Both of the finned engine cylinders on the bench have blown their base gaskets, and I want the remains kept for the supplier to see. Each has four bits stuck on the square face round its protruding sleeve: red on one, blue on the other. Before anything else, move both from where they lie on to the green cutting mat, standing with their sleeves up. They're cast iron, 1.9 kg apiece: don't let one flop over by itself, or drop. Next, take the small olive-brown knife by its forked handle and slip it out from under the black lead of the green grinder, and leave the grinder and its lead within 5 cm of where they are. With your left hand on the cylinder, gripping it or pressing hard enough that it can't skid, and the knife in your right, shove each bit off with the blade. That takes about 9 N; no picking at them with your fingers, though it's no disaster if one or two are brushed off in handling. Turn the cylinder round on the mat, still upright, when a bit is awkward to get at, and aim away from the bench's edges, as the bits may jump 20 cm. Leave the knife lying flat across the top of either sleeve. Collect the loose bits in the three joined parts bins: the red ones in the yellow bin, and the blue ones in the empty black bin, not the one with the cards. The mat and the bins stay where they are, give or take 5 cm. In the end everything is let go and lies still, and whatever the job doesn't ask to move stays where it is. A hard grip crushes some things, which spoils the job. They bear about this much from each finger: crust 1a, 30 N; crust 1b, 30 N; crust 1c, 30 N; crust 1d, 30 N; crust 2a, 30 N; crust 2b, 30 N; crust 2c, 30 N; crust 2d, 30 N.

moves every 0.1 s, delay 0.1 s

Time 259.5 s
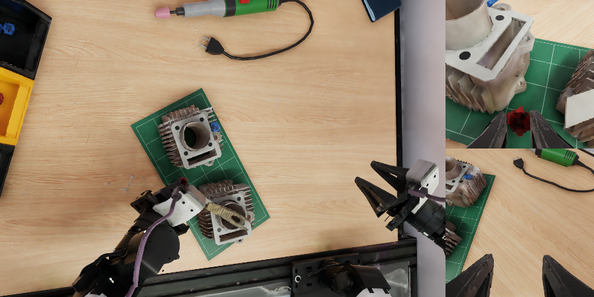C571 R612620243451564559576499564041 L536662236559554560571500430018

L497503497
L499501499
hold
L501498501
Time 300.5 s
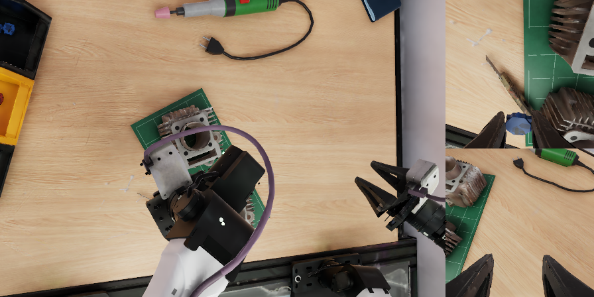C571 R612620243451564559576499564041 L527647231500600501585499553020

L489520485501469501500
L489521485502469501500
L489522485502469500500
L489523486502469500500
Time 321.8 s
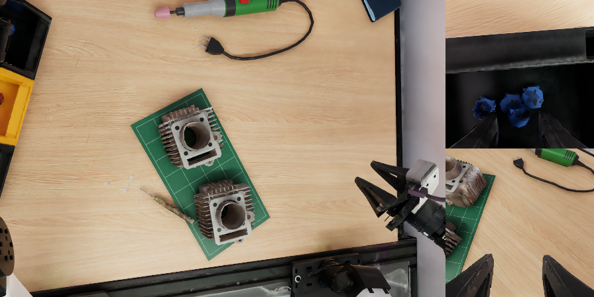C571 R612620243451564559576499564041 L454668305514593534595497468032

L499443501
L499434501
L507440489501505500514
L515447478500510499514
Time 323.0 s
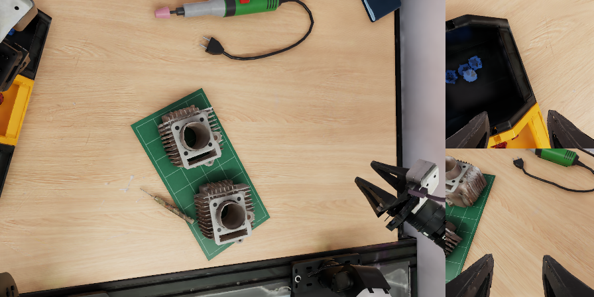C571 R612620243451564559576499564041 L466646289527593525581492441046

L532490476506520498500
L534491474506521498500
L536492472506523498500
L532494474505520498500
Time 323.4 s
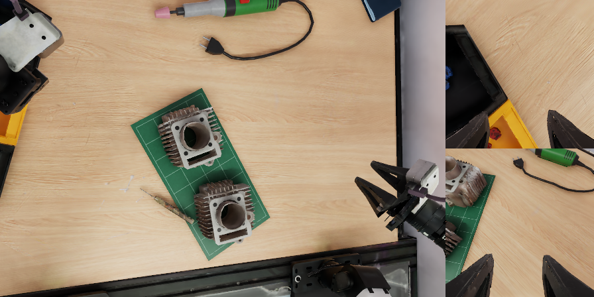C571 R612620243451564559576499564041 L474645280533592521569492428046

L534493472505521498500
L535493470505522497500
L531496471504520497500
L534496469503521497500
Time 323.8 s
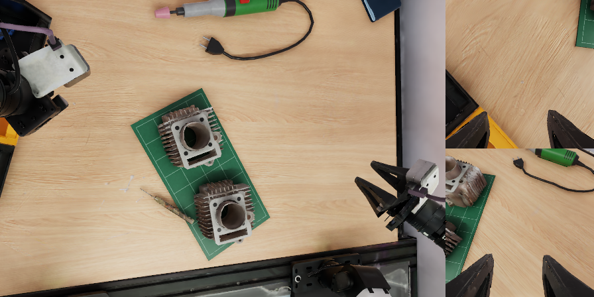C571 R612620243451564559576499564041 L481644274537591517556493417046

L535496466503522497500
L532497468502520497500
L534497464502521497500
L534496463502522497500
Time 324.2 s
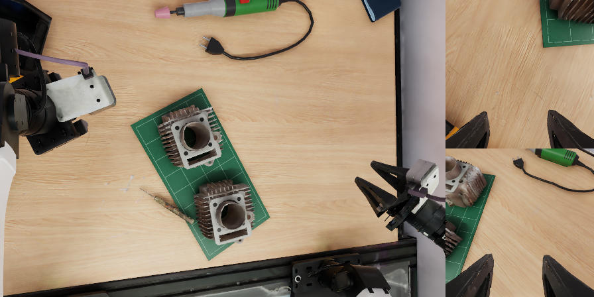C571 R612620243451564559576499564041 L489643266542590511538494408046

L530498466501519497500
L532498463501521497500
L532499461500522496500
L529500464500519497500
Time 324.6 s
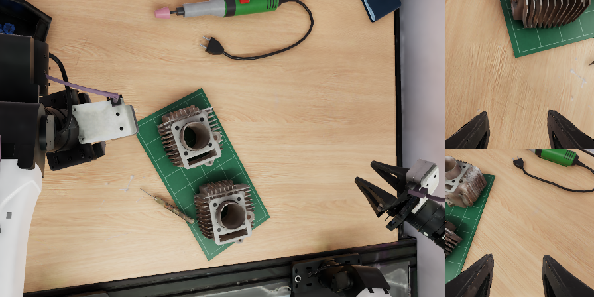C571 R612620243451564559576499564041 L497643258545589505520495402046

L531499461500520497500
L532499460500521497500
L528499463500519497500
L529502461499520497500
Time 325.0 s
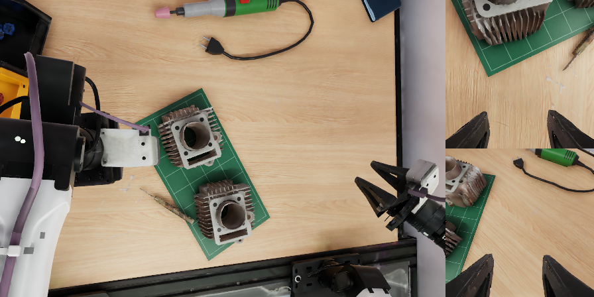C571 R612620243451564559576499564041 L506642250546589497501496400046

L529506459499520496500
L525507462499518497500
L527510461499519497500
L528512463500519496500
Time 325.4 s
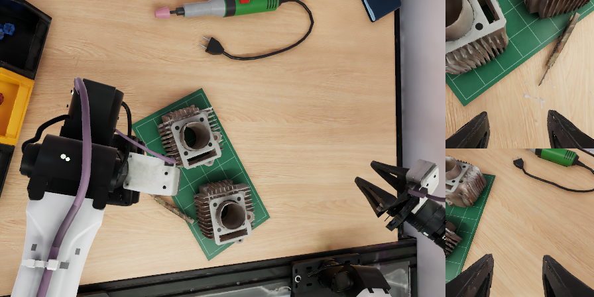C571 R612620243451564559576499564041 L514644241546588488483495402046

L526513465500518496500
L527518466501518496500
L526520469502518496500
L526522470502518496500
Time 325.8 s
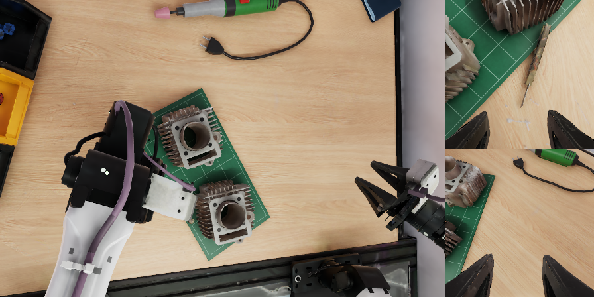C571 R612620243451564559576499564041 L521650231544587478466493406046

L520516477502513496500
L517515482502511496500
L514516483501509496500
L515517481501510497500
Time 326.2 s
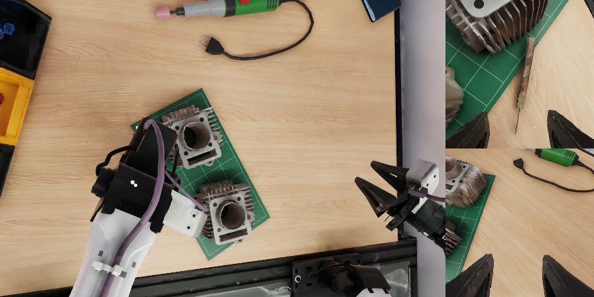C571 R612620243451564559576499564041 L526653227543587476456497410046

L514516481500509497500
L512515483499508498500
L509514485498506498500
L508514485498506499500
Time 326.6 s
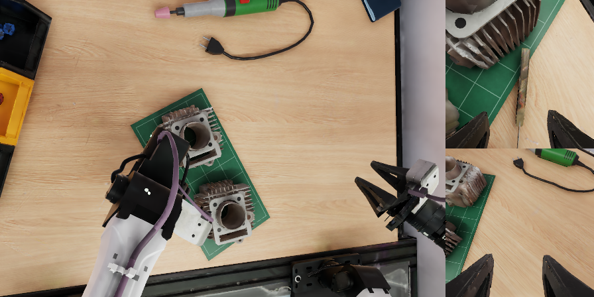C571 R612620243451564559576499564041 L529656224542587474450499414046

L507514484498506499500
L507513484498506499500
L506513485498505499500
L504511487497504499500
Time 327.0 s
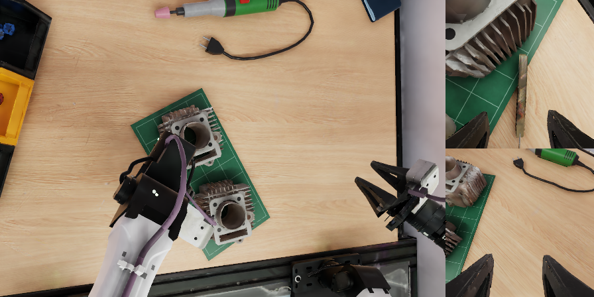C571 R612620243451564559576499564041 L531658222541587473446499416046

L503509488497503499500
L502508489497503499500
L502507489498503499500
L502507489498503499500
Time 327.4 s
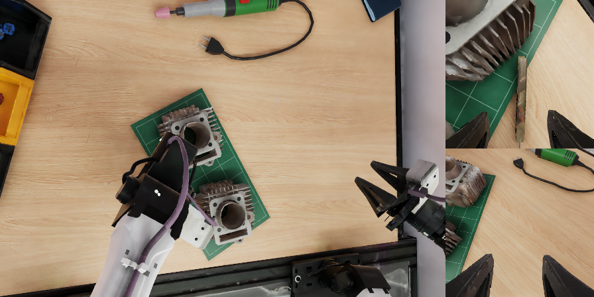C571 R612620243451564559576499564041 L531658222541587473446499416046

L502507489497502500500
L501506490497502500500
L501504494
L500502497
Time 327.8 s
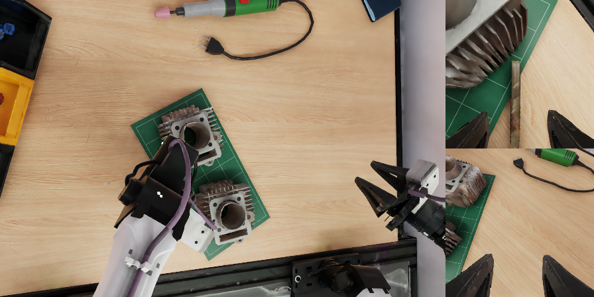C571 R612620243451564559576499564041 L532660220541586470444498417046

hold
hold
hold
L500507498
L500515496
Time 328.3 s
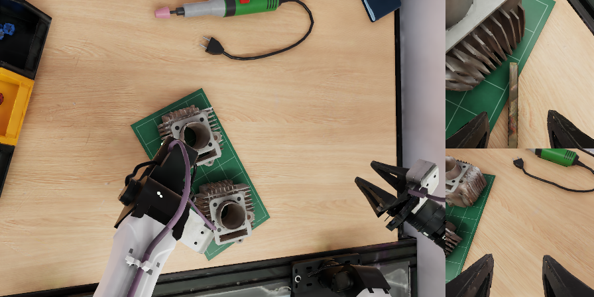C571 R612620243451564559576499564041 L532660219541586470444498417046

L500521494
L501523495
L500515497
L499507498
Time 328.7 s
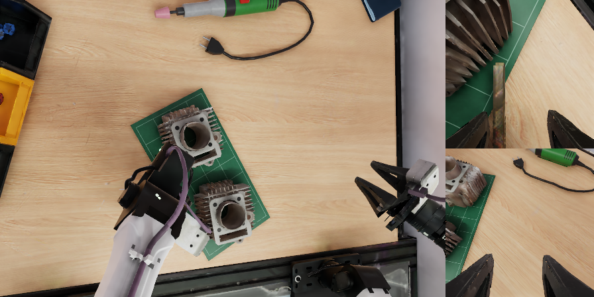C571 R612620243451564559576499564041 L531667216540586468442496418046

L497501497502498499500
L496498495
L495495494502498499500
L496493495503498499500
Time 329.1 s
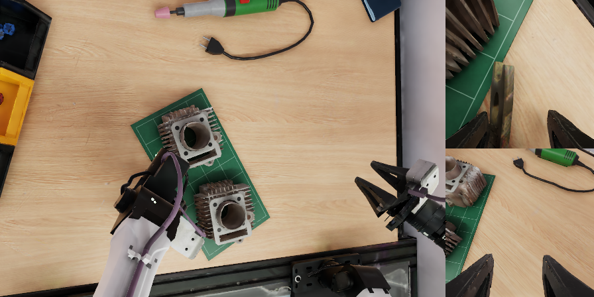C571 R612620243451564559576499564041 L529669213540586467442495418046

L498493498503498499500
L500494501502498499500
L502490505
L504485508
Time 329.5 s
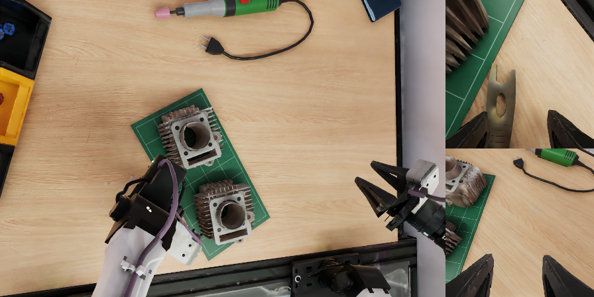C571 R612620243451564559576499564041 L529669212540586468442496418046

L507481512
L510478516
L509480515
L505487509
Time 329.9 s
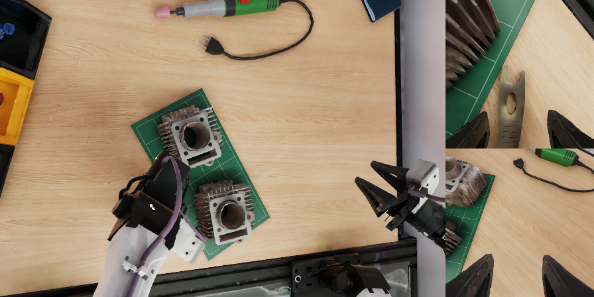C571 R612620243451564559576499564041 L531665215542586470442499418046

L501492503
L500493502
L501493503
L501493503
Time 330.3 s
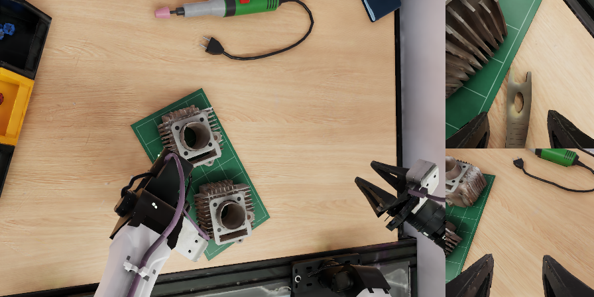C571 R612620243451564559576499564041 L531665215541586469442498418046

L501494504
L501495504
L500497502
L500498502
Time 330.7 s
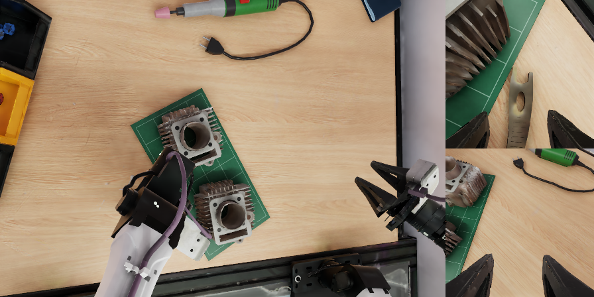C571 R612620243451564559576499564041 L531663216541586469443497418046

hold
L500499502
hold
L501506500502502500500
L501512498502504499500
L501516498503506499500
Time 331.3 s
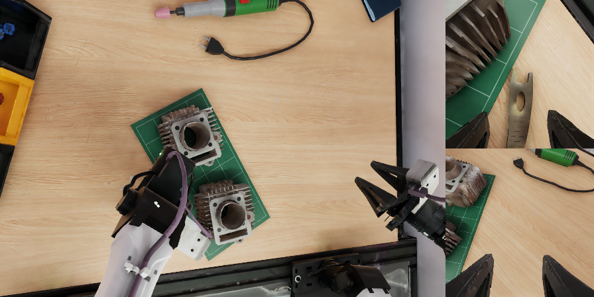C571 R612620243451564559576499564041 L531663216541586469444497417046

L501516497502505500500
L499519495501505501495
L498520493501505501495
L497521493501505501500
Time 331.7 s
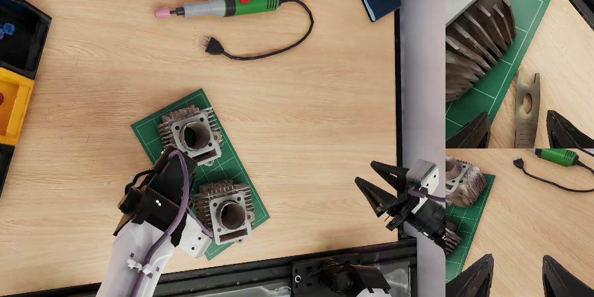C571 R612620243451564559576499564041 L532665217542586470442500419042

L496520493500505501500
L496520494500504501500
L496520494500504502500
L496519494500503502500
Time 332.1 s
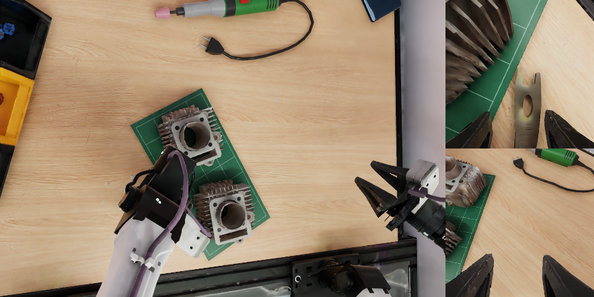C571 R612620243451564559576499564041 L532668216541586470441500419042

L496516494500503501500
L496514493500503501500
L496513493500503502495
L496512493500503502495
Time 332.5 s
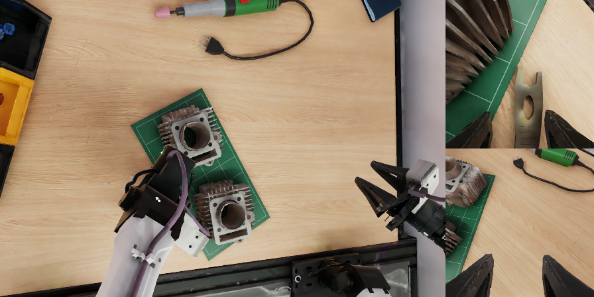C571 R612620243451564559576499564041 L533669217542586470441500420040

L496512493500503502490
L496510494500503502490
L497507497501502501490
L498503500501501501490
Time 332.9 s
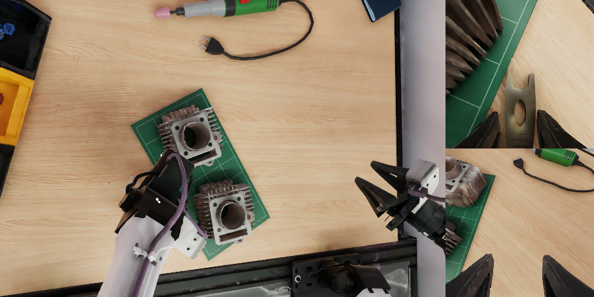C571 R612620243451564559576499564041 L532671215540586468439499421027

L499501501501500501490
L499500501501500501490
L499500501501500501495
L499500501500500501495
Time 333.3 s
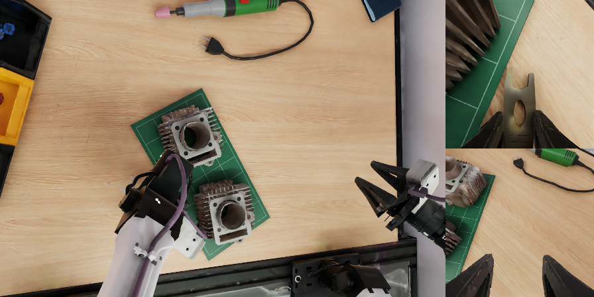C571 R612620243451564559576499564041 L532671215540586468438500421023

L499500501500500501495
L499500501500500501505
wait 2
L499488501
L499476501
L499457501
L502439501
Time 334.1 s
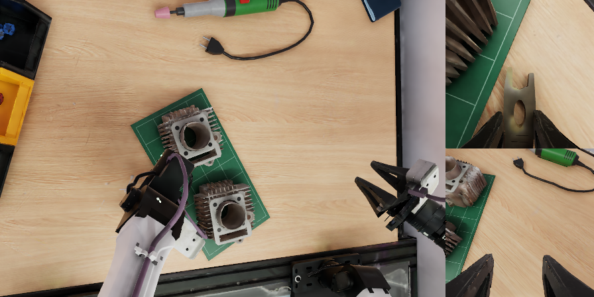C571 R612620243451564559576499564041 L531669215537587468438497421023

L503426500501500496500
L502424496499500497500
L509435492497500499500
L517446492495499500500
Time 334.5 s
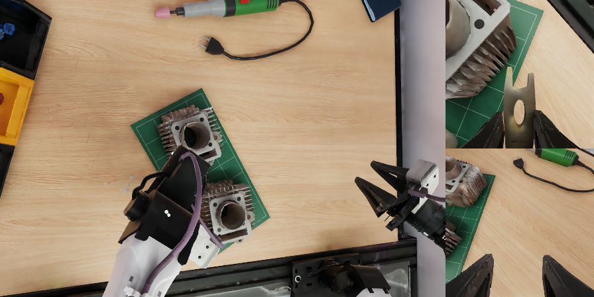C571 R612620243451564559576499564041 L533649218539588472438503422023

L530466492495499500500
L538482494494498500500
L531494496494497500500
L532498499495496500500
